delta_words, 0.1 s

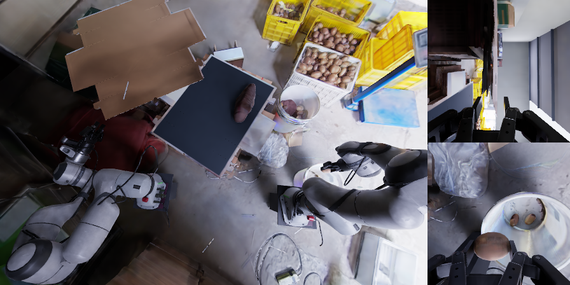R 690 1086 111, -22 97 -13, 96 19 -21, 59. L -683 843 344, 44 -3 90, 0 -100 -3, 40. Camera 1466, -4 96 27, 100 4 0

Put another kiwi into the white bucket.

R right 20 down 11 near 84 tipaway 2 ccw 7 tipright 1 open 1 L right 0 tipaway 0 close 1
